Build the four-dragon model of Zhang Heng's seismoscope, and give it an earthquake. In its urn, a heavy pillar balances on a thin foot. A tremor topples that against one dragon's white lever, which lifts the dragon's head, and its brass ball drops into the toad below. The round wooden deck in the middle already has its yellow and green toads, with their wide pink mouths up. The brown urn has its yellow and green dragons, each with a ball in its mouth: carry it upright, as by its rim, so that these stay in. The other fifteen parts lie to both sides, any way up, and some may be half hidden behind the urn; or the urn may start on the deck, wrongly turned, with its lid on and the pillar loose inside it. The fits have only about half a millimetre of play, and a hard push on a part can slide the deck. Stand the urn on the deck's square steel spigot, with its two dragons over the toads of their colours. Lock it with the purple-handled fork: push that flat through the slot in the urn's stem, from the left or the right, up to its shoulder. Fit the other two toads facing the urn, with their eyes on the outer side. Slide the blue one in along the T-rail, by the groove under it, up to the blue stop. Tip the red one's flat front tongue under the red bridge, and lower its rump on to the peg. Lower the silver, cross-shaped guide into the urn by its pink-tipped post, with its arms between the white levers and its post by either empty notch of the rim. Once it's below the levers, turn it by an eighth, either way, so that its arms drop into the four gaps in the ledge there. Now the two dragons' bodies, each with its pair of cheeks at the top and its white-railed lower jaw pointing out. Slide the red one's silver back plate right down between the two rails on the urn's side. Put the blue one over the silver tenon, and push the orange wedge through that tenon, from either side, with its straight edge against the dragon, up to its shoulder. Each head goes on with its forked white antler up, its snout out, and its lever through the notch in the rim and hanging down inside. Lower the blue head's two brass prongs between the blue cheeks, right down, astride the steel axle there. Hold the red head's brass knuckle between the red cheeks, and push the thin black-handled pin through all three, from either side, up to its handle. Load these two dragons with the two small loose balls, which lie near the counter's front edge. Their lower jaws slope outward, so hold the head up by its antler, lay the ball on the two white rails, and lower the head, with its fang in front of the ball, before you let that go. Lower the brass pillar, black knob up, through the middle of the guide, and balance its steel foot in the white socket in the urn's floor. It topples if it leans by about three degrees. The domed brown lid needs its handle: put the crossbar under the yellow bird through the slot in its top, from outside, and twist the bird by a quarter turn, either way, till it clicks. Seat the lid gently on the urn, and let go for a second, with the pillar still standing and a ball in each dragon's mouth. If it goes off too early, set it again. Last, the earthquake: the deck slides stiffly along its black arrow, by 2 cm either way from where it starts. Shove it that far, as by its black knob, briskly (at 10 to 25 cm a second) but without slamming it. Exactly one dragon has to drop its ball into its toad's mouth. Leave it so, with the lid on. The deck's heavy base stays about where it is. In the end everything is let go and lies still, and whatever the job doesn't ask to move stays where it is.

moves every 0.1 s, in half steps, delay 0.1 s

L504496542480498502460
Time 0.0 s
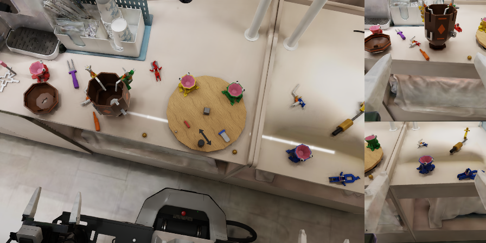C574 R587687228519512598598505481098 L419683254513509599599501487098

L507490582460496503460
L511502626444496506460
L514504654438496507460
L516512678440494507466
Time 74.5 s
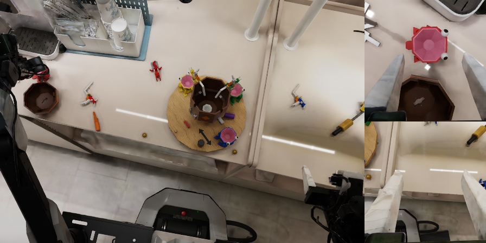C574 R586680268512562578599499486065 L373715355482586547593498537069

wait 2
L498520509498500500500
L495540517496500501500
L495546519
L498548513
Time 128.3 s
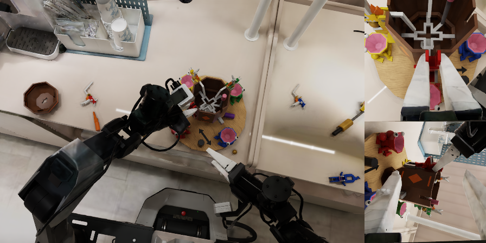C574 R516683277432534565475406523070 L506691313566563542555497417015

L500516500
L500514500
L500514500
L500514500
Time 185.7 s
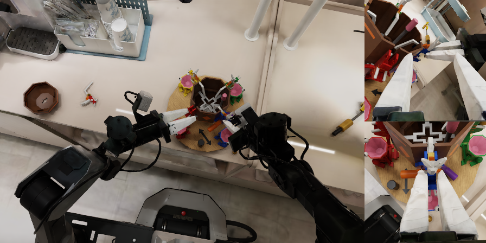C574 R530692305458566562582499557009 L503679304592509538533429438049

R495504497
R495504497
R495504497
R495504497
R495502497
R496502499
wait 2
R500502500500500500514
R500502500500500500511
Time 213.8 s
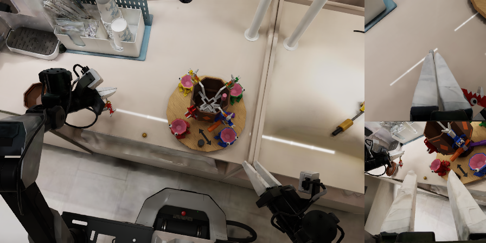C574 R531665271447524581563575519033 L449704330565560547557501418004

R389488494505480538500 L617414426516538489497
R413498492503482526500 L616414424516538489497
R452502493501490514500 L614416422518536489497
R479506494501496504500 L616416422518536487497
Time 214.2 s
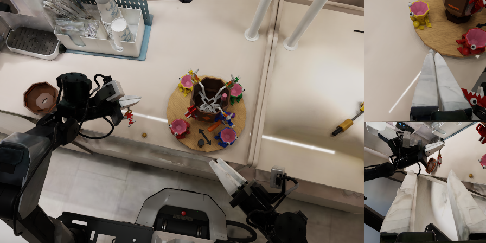C574 R515661271435508576543586527033 L471688316579550535536508407004

R493510493 L616416422518538487497
R493508493 L614416422518538487497
R493508495 L613414420518536487497
R493508495 L613414418518536487497
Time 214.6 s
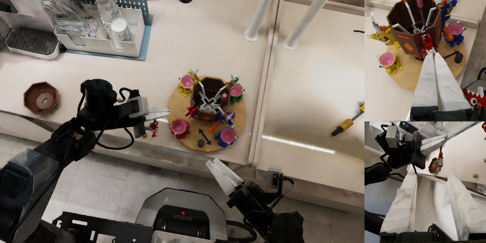C574 R515662270435508576543586527033 L493673302590540519514516402004

R495506497 L612418421518536487497
R497506496 L608422423518536487497
R500504498 L586438437514528487497
L564456452510520490497
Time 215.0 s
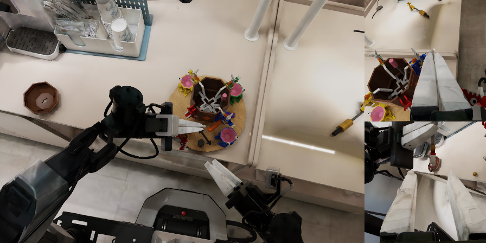C574 R514663270435509576543586527033 L514658288595530503494527404004

L532480476505510495497
L512492490
L502496500
hold
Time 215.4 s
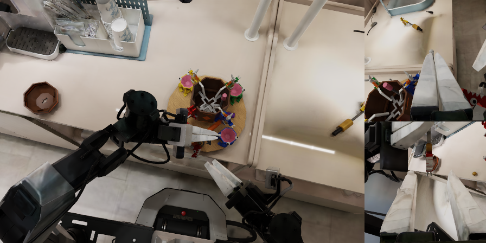C574 R514663270435509576543586527033 L517656285596528499490529405004

hold
hold
hold
R482500515
R467502530500500498500
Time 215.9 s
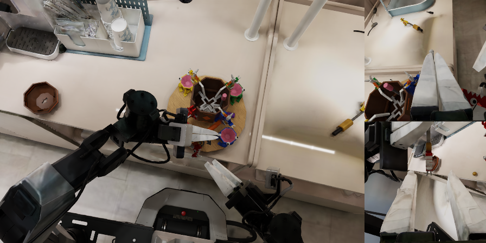C574 R514663270435509576543586527033 L518655285596528499490529405004

R466502535
R475500529
R478498524
R478498524
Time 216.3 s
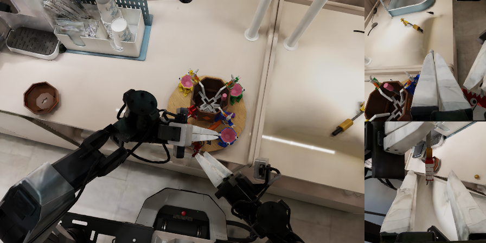C574 R508664276435510575544586527033 L518655285596528499490529405004

R487496517
R495496507
R498494502
R500496502
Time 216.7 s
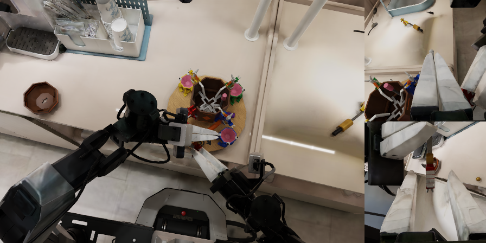C574 R506664278435510575544586527033 L518655285596528499490529405004

R500496502
R500496502
R500496502
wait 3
R500500500500500500468
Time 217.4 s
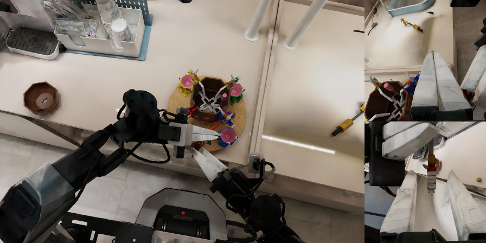C574 R506664278435510575544586527033 L518655285596528499490529405004

R500500500500500500468
R500500500500500500481
R500500500500500500492
R500500500500500500492
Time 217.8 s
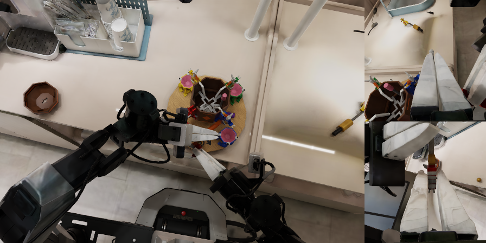C574 R506664278435509575544586527009 L518655285596528499490529405004

R500500500500500500492
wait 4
L500500500500500500514
L500500500500500500511
L500500500500500500508
hold
hold
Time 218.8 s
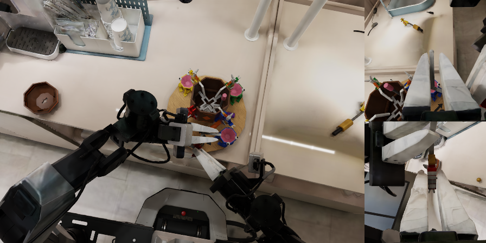C574 R506664278435510575544586527009 L518655285596528499490529405014

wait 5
R514506512495514519492 L473490499
R530514521491528538492 L447480500
R552520531483538552492 L443478502494496499500
R563516535478540557492 L455480500486492499500
R550486531474538558492 L475492498458482495500
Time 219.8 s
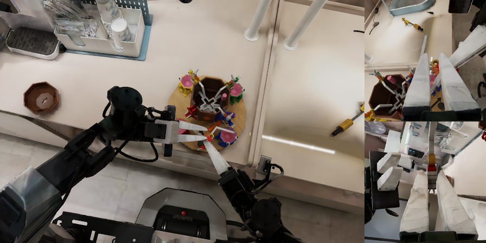C574 R515664284454498589515598510009 L510652285596527499492525404014

R535468526474534558492 L485496497436472493500
R494446509484520544492 L491496498431470490518
R458438495493508528492 L491496496429470489518
R462460493498500513492 L493500497428472487510
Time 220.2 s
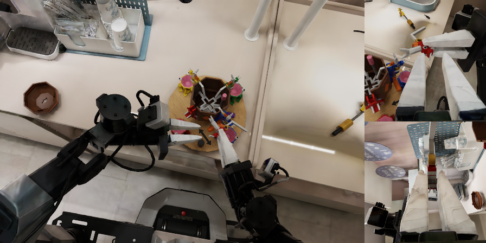C574 R517658288471501596486599494009 L507652286597523507514473405031

R481480495 L493502497428474485500
R495496497 L494504499430474484500
R497498496 L494504501430474484500
R497498496 L494504503428474483500
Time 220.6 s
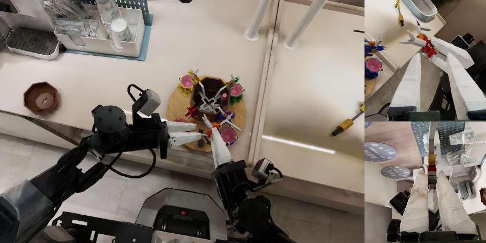C574 R515656287471500596484599495009 L506653286597518516524427437032

R497498496 L495504505428474483500
L494506503432476482500
L494504501434476482500
L496504499446482485500
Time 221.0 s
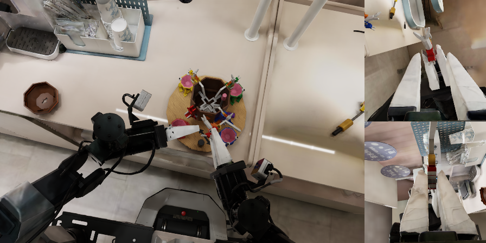C574 R515656287470500595484599495009 L505655288595517525520403488032

L495500497461486489500
L498500498481494495500
L497498496
hold
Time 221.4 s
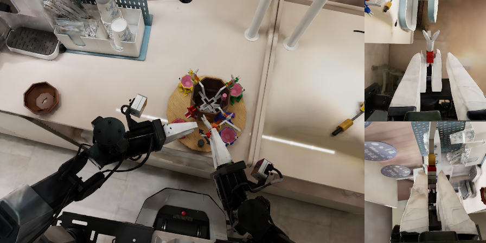C574 R515656287470500595484599495009 L505655287595517528516401506032

hold
hold
L521504504
L543508512
L547510512
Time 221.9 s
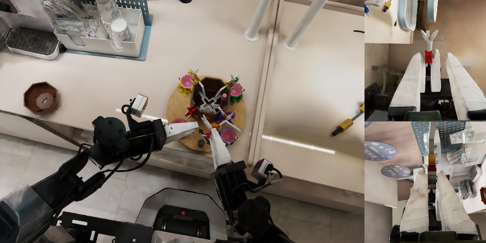C574 R515656287470500595484599495009 L507655288595517528516401505032

L538512509
L532506508
L532502508
L521504506
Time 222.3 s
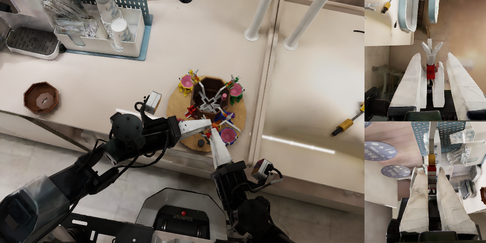C574 R515656287470500595484599495009 L514656290595517528516401505032

L511502502
hold
hold
hold
L502502500502500500468
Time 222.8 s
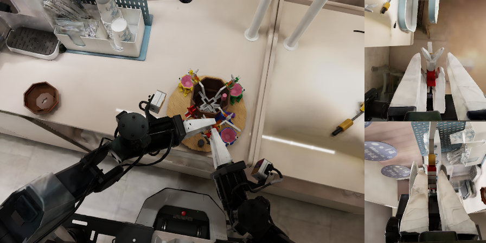C574 R515656287470500595484599495009 L515657290595517528516401505032

L500502500502500500468
L500500500500500500482
L500498500500500500491
L500500500500500500491
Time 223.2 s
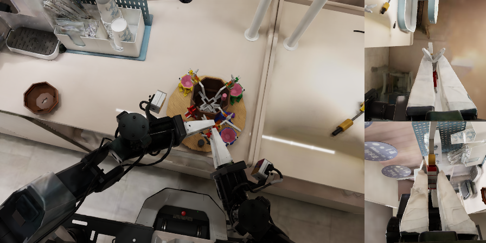C574 R515656287470500595484599495009 L515657290595517528516401505009

L500500500500500500491
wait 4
R500500502500500500514
R500500502500500500511
R500500502500500500508
hold
hold
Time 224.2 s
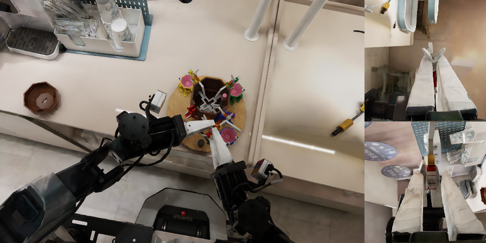C574 R515656287470500595484599495019 L515657290595517528516401505009

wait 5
R510500476 L494508509520502511491
R517500450 L488516521541504523491
R526508444497500494500 L482522534555504533491
R534512453497500492500 L477530541562502537491
R575542476490506477516 L477530541564504537491
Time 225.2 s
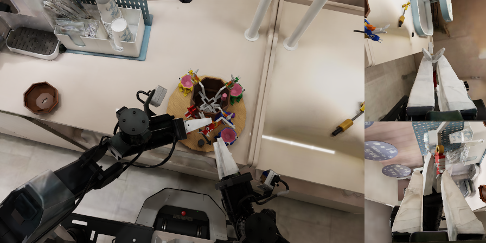C574 R520656279471501596485599495019 L512660295591525532535413467009

R608566492481510465516 L477528541564504537491
R639576505476516460510 L475528543562504539491
R649576505476520458500 L477528543562504539491
R651576503476520458500 L477528543562506539491
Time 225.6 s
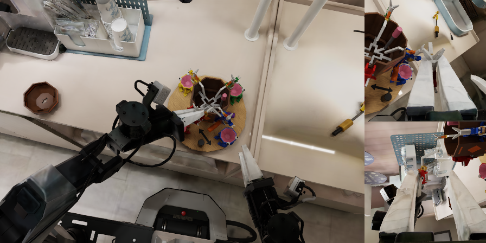C574 R540669278479520596511598482034 L508665303585532542553451431010

R651578503474518458500 L477528541562506539491
R653578503474520460500 L480522536553504533491
R653578501472520460500 L483518530544502527491
R652578497470520459500 L489534518525500516491
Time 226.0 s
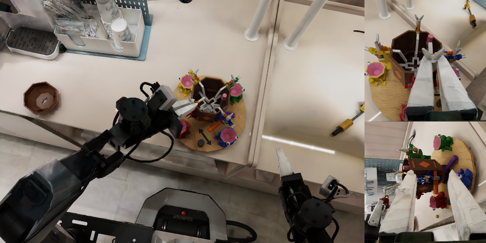C574 R567683279496539592536586465034 L505669310579534552556496417010

R652576495470520461500 L494550509509500506491
R651576493468520461500 L495566505
R651576493468520461500 L497566505
R651572493469518463500 L496542503
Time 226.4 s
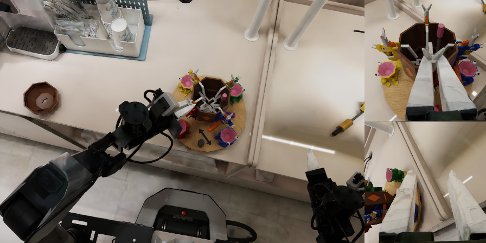C574 R594697278518554582555563446034 L504679311578533553556501417010

R651570493471518465500 L496518501
R653568490471518465500
R650570489469518465500 L498494502
R650568489469518465500 L498494502
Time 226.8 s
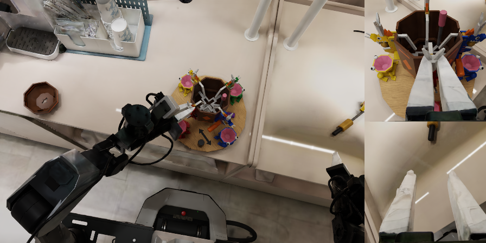C574 R621709278539562568563535431034 L504682311577535553556500417010

R650566489469516465500 L498494502
R642562488472514467500 L498496502
R634558488474514468500
R601548496482510479500
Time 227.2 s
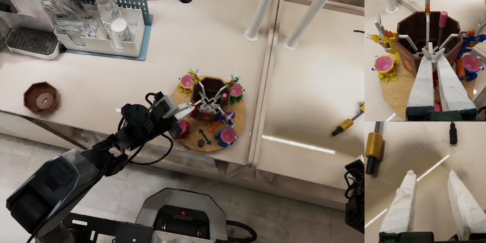C574 R647721277559561553564505423034 L504682311577535553556500417010

R572542503490508490500
R541522503497506496500
R524508496
R512502490
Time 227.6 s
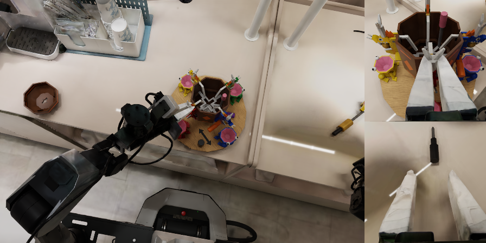C574 R655726279563561549562499422034 L504682311577535553556500417010

R510500490
R510500490
R508500490
R507500493
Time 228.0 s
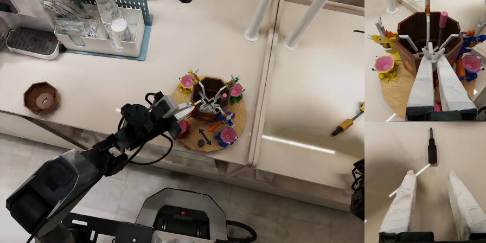C574 R656726278563560548561499421034 L504682311577535553556500417010

R503500495
hold
hold
hold
